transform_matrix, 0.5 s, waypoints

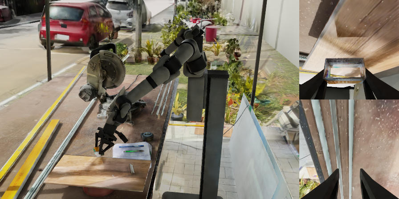R 271 -585 129, 0 -14 -99, 100 -1 1, 29. L 420 573 143, 41 29 -86, -59 81 0, 48. Camera 12 1789 853, 13 -93 -34, -99 -14 0
right matrix: 0.006 1.000 0.005 0.271 0.990 -0.005 -0.140 -0.585 -0.139 0.006 -0.990 0.129; gripper: 0.029
left matrix: -0.698 -0.588 0.408 0.420 -0.509 0.809 0.294 0.573 -0.503 -0.002 -0.864 0.143; gripper: 0.048

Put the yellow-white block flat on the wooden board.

right matrix: 0.005 1.000 0.005 0.271 0.990 -0.004 -0.140 -0.585 -0.140 0.006 -0.990 0.129; gripper: 0.030
left matrix: -0.679 -0.621 0.391 0.409 -0.538 0.784 0.310 0.602 -0.499 0.000 -0.867 0.142; gripper: 0.006
